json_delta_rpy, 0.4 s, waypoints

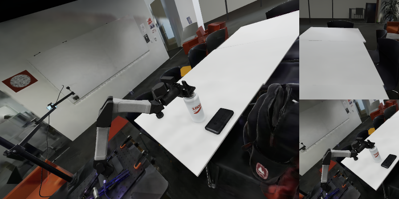R 637 -184 259, 99 -12 -1, -12 -99 2, 74. Camera 190 -600 618, 37 81 -45, 68 -57 -47

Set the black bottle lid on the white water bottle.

{"arm": {"position": {"x": -21.6, "y": 7.3, "z": 15.1}, "rotation": {"roll": 2.0, "pitch": 6.3, "yaw": 0.2}}}
